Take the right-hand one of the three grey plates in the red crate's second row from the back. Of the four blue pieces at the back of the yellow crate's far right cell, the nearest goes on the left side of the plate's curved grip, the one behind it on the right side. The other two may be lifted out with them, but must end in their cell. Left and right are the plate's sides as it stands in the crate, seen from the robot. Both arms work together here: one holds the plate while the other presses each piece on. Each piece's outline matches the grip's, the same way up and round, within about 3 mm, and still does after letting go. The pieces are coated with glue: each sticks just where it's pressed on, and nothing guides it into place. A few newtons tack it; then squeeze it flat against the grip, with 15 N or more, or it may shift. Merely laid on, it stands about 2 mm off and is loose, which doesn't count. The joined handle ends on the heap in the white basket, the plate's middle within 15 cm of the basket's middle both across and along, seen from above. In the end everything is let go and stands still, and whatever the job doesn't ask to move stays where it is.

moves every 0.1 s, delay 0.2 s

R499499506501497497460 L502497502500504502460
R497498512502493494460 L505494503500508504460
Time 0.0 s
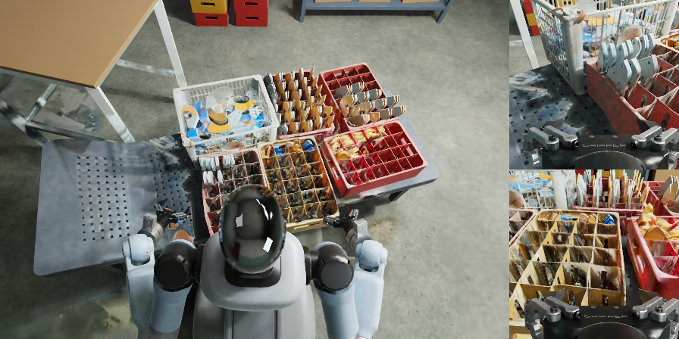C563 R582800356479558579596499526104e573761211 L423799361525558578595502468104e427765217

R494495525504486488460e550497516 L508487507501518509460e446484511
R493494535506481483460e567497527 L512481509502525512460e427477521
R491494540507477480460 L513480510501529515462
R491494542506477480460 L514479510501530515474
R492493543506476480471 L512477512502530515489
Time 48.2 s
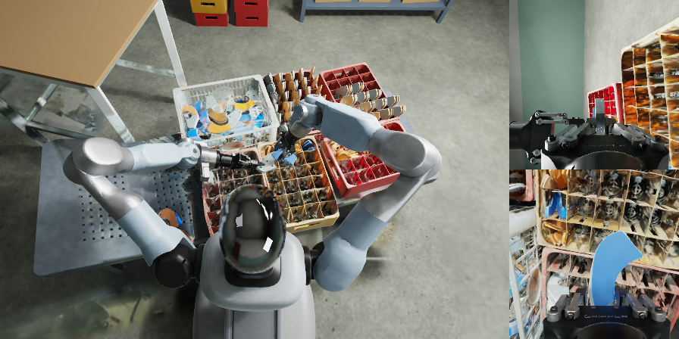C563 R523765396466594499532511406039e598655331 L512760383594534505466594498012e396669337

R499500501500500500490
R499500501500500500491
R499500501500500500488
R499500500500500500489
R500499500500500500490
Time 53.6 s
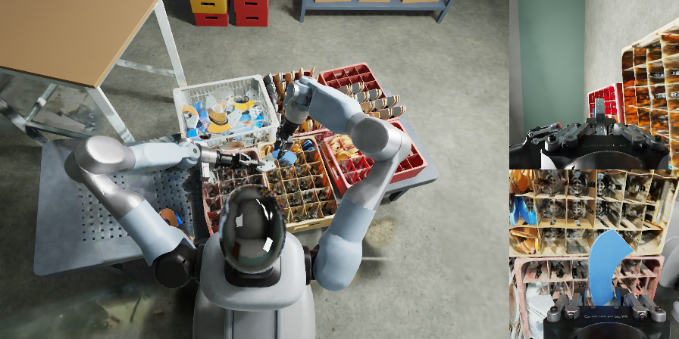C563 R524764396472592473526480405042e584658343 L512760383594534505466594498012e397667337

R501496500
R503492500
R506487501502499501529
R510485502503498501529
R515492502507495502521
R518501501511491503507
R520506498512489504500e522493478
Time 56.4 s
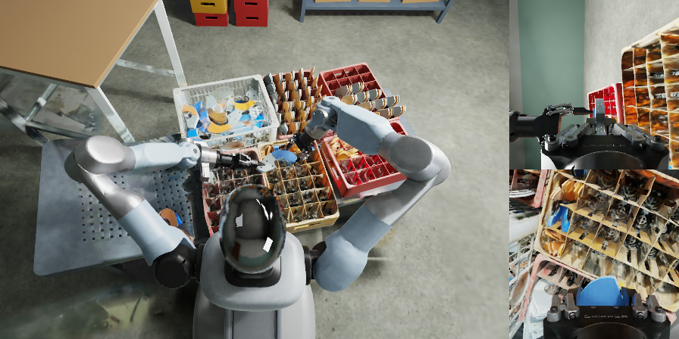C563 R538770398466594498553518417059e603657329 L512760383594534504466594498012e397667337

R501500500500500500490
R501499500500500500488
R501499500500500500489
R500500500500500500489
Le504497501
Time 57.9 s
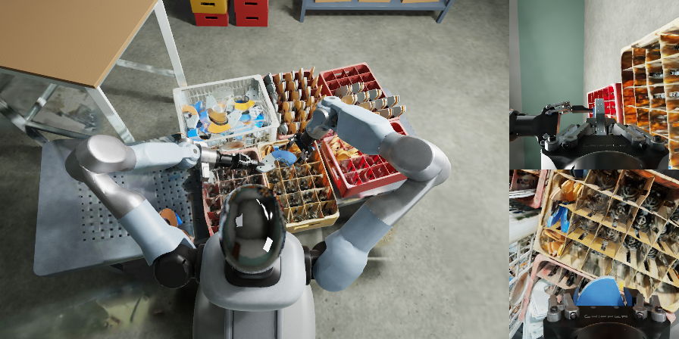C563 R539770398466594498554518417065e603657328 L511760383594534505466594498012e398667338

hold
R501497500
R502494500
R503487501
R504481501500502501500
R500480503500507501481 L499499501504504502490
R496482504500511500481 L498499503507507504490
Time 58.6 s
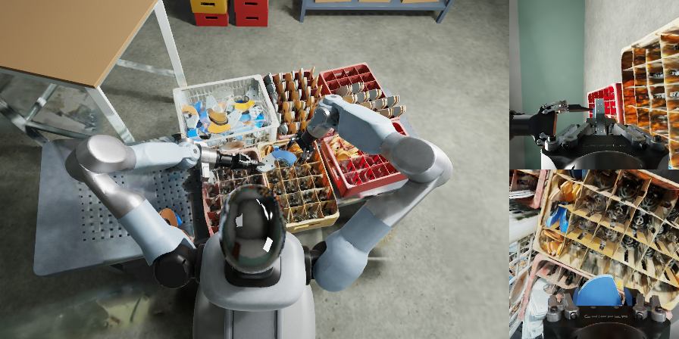C563 R540767397466594497554517417066e603656327 L512760383594534505466594498012e399666338

R489486503498515499485 L496497510516514509490
R483488502497518499495 L493497513523521513490
R479490503497520500500 L493493519526523515490
R477490504497522500500 L493493520527524515490
R479492503497520499500 L493493519528524515490
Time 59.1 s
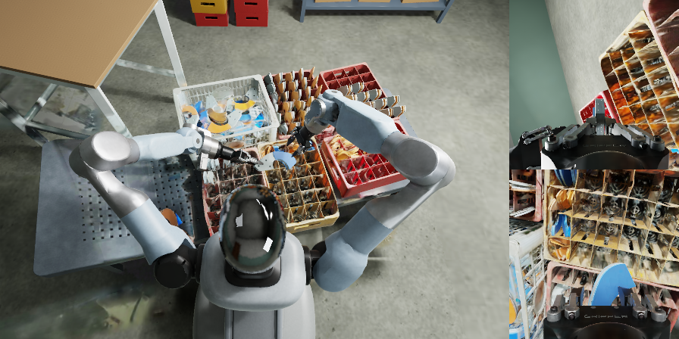C563 R536760399467594503529514405050e601652324 L509760385587548492456584531012e404662338

R481492502498517499500e492496502 L493494519527524515490e531476498
R487494501499511500500e497499502 L494493518527524515490e533475495
R490496500499506501500 L493494519528524516490
R495499500499503500500 L493493518528525515490
R497499500 L494493516527525515490
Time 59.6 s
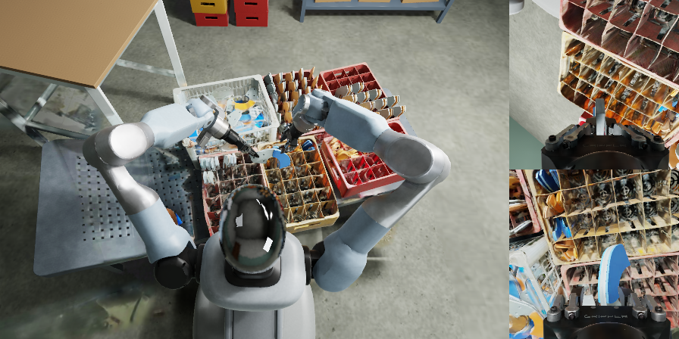C563 R528756401469595509500510400050e597650325 L505758393563576488464543583012e417652337

R498499500 L494494515524522514490
L495495513522519512490e506490490
R497504501 L497497507515513508490e497497495
R495508501 L500498502508508504490
R494516501 L500500501503504502490
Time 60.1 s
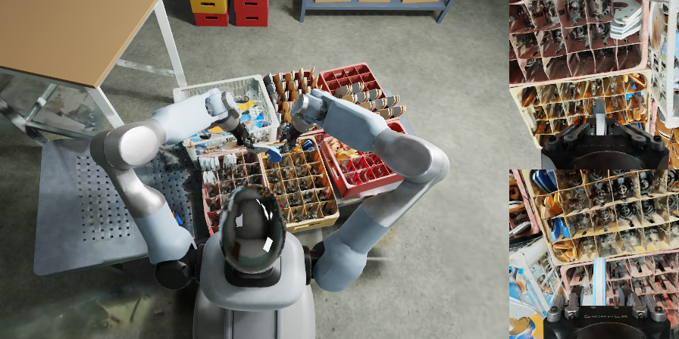C563 R527756401469595509498509400050e597649325 L502756401540592504497497600012e426644332

R492521500
R491524499 Le491506503
R491522499 Le489507504
R492519499
R493516499
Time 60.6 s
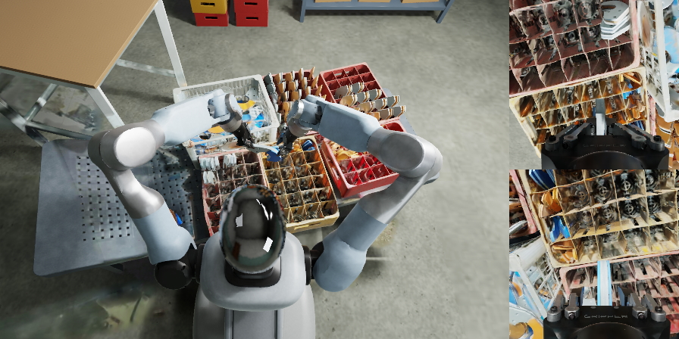C563 R524765402469595510497510401050e595652330 L502755401538592506503492600012e425644332

R495511499
R496507499
R497503499 Le491505502
R498501499 Le492505502
R498500499500500500460
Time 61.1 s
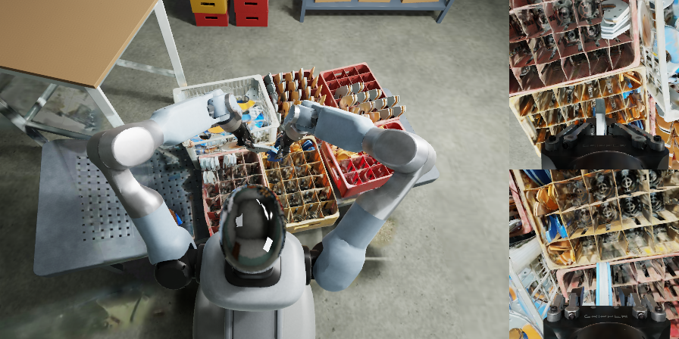C563 R523770402469595510498509400050e594654333 L502756401538592506502492600012e424645332

R498500499500500500460
R498500499500500500461
R499500500500500500479
R500500500500500500481
R500500500500500500481
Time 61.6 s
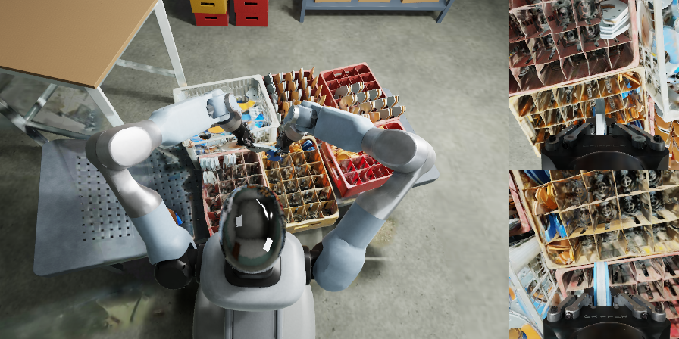C563 R522771402469595509498509400021e594654333 L502755401538592507502492600012e422646333

R500500500500500500481
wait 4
R500500500500500500515
R500499500500500500515
R500499500500500500512
R500500500500500500505
hold
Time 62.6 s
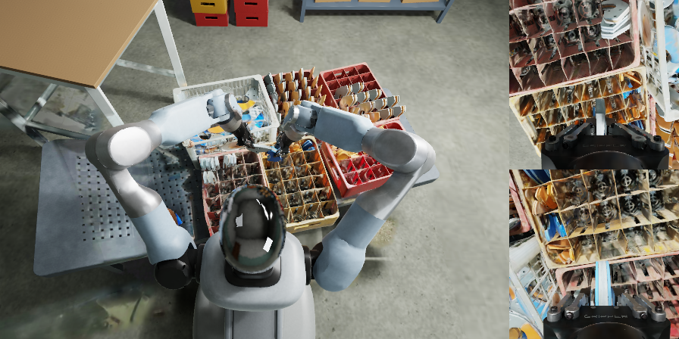C563 R522771402469595509498509400030e594654333 L502755401538592506502492600012e422646333

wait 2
R502494500
R504489499
R510476499
R515467498
R521464500 L495495506504500499490
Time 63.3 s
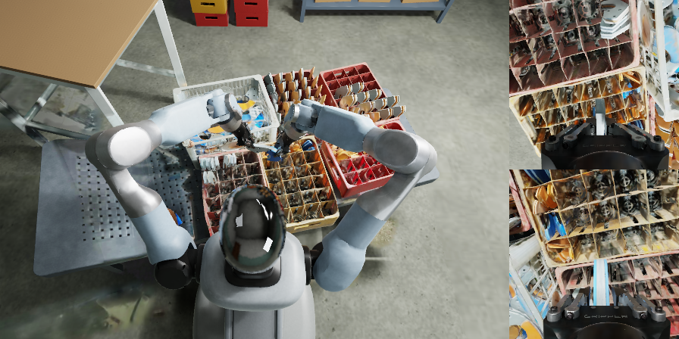C563 R523767401469595509498509400031e595653331 L502755401538592506502492600012e421646333

R526465500 L492490512507500498490e484501493
R528471500 L483479525514499496490e473501484
R527475501 L477470535519499494490
R520484500 L471471540521500494490
R514490501e510503492 L469477542520500494490
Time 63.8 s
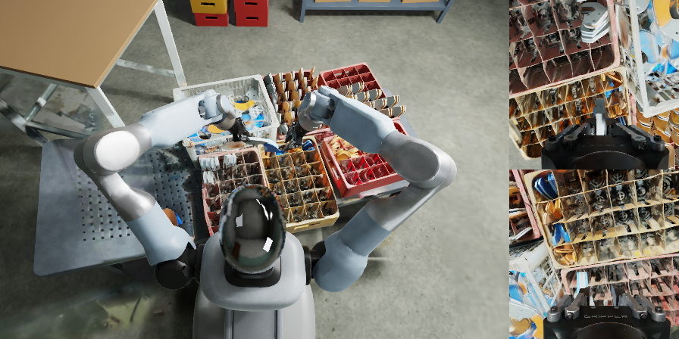C563 R533752400469595509498509400031e600649321 L497750409541589520501477597012e414647329

R507496500e507504497 L467491543517499495490
R502498501 L465501545515499496490
L464512547513499496490
L462516549512498496490
L461518549512498496490
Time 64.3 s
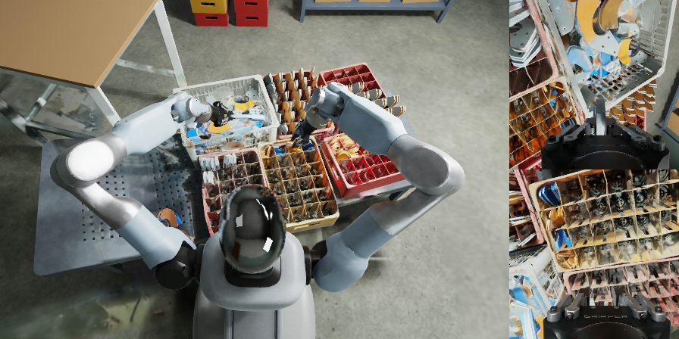C563 R538748400469595509498509400031e603649318 L481743431549573547497447585012e401653325

L462517549512499496490
L465523545511499497490
L468528542509499498490
L477540531506499499490
L484546524504499499490
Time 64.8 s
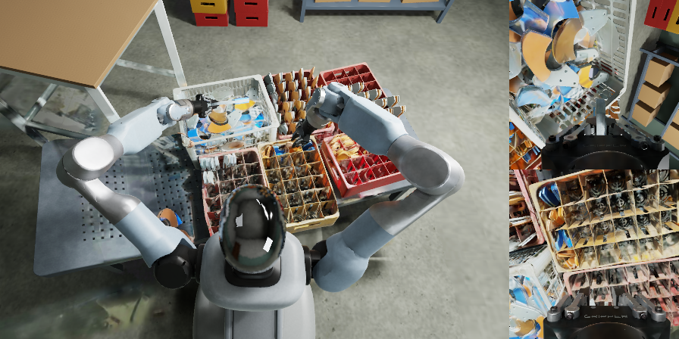C563 R538748400469595509498509400031e603649318 L463752454553558562493431572012e395666333

L493547513
L496541509
L499526506
L501516504
L502504503
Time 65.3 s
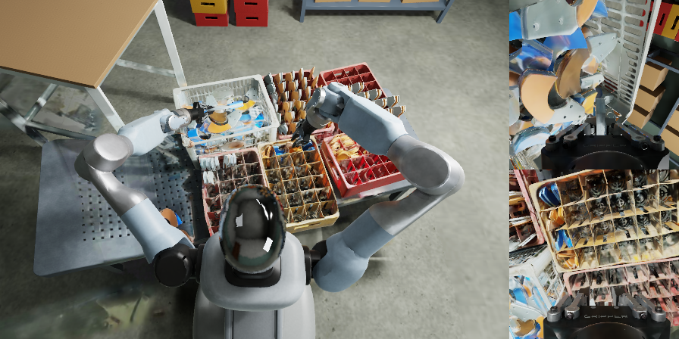C563 R538748400469595509498509400031e603649318 L457773463553555565491428568012e396678344

L502499502
L502497502
L502497501
L502498501
L502498501
L502498501
hold
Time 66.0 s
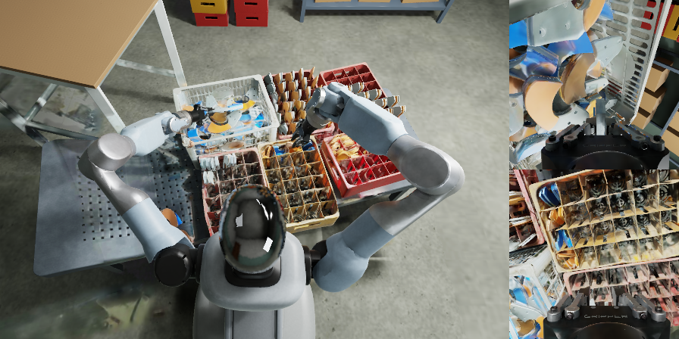C563 R538748400469595509498509400031e603649318 L457776464553555565491428568012e397680345

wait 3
L500502500
L500505500
L500507500
L500507499
L499506500
L499506500
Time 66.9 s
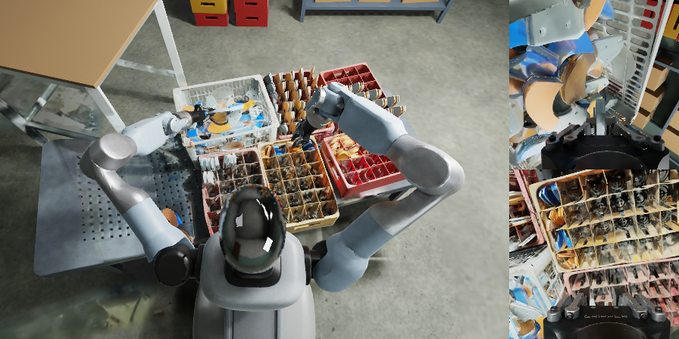C563 R538748400469595509498509400031e603649318 L458777464553554565491427568012e397681346

L500507500
L500507499
L500507499
L500507499
L500508499
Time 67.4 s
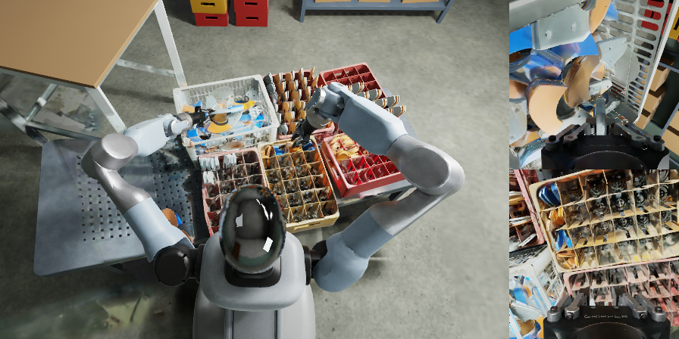C563 R538748400469595509498509400031e603649318 L458780464553554565491427568012e398682347

L500508499
L499508499
L500500500500500500490
L500500500
hold
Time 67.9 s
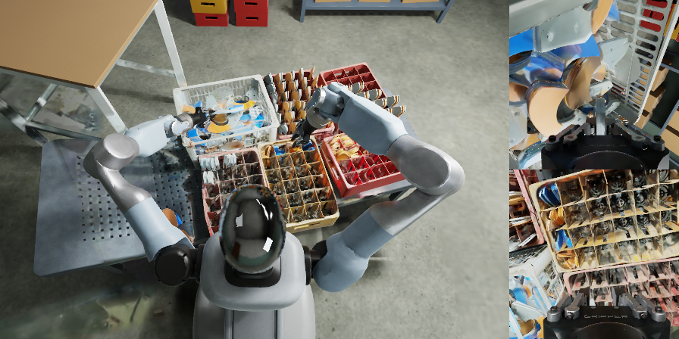C563 R538748400469595509498509400031e603649318 L458781465553553566490427567012e398684348

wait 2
L500504499500500500519
L500507500500500500519
L500510499500500500516
L499510499500500500505
L495502494
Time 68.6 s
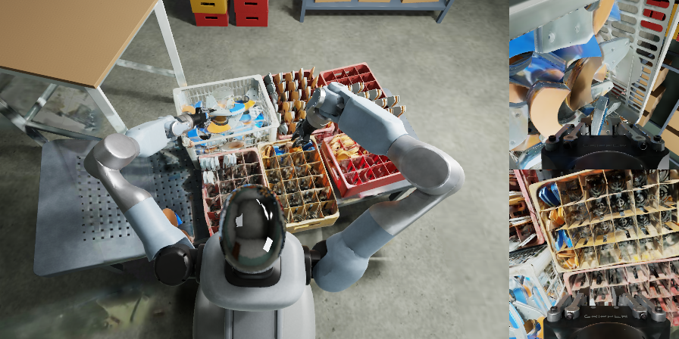C563 R538748400469595509498509400031e603649318 L458782465553553566490426567027e398684348

L491495490
L484481481
L480472473
L479461474
L482457476
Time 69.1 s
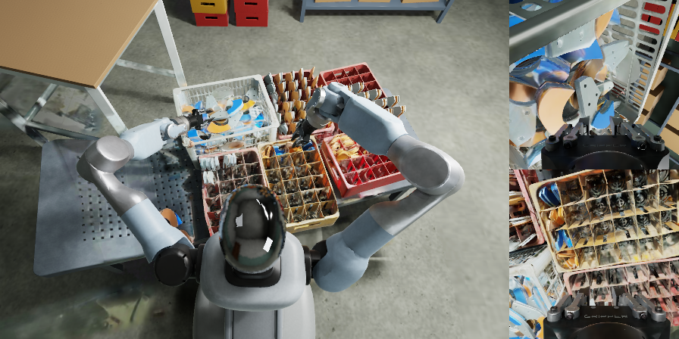C563 R538748400469595509498509400031e603649318 L454778460553553566491426567029e394681343

L486456481
L489460484
L493472489
L495483493
L497495495
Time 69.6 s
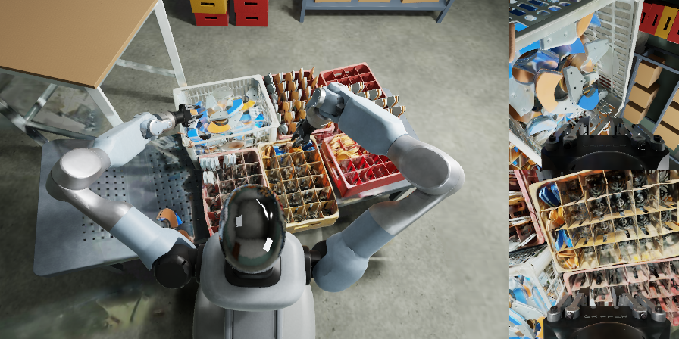C563 R538748400469595509498509400031e603649318 L446758450554553566491426567029e385672327

L498500497
L499503498
L499504498
L499504498
L499503499
hold
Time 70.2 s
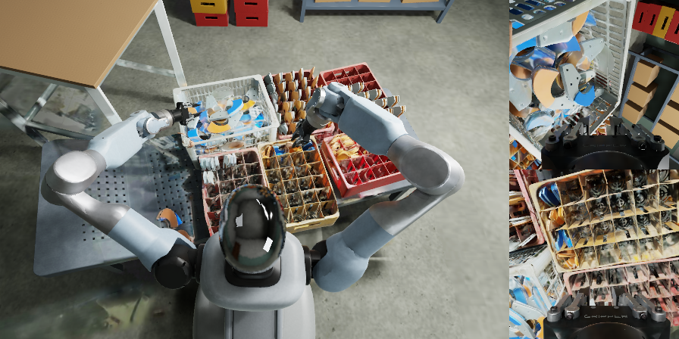C563 R538748400469595509498509400031e603649318 L446755449553553566491426567029e384670324

hold
hold
hold
hold
hold
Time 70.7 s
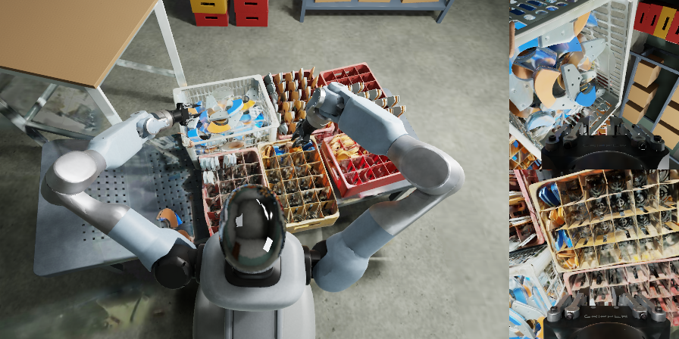C563 R538748400469595509498509400031e603649318 L445755449553553566491426567029e384670324

hold
hold
hold
hold
hold
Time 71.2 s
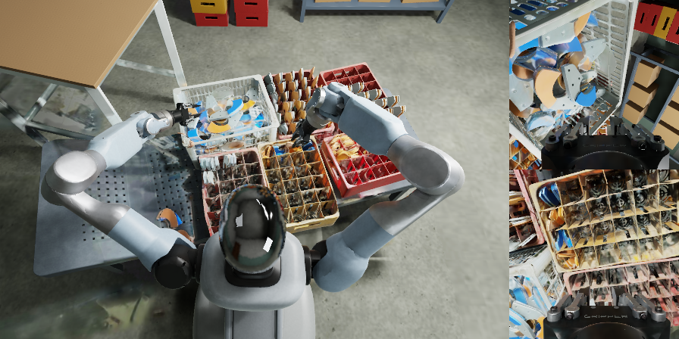C563 R538748400469595509498509400031e603649318 L445755449553553566491426567029e384670324

hold
hold
hold
hold
hold
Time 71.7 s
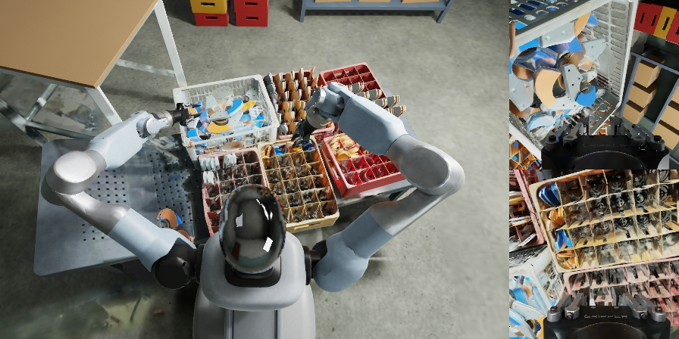C563 R538748400469595509498509400031e603649318 L445755449553553566491426567029e384670324

done
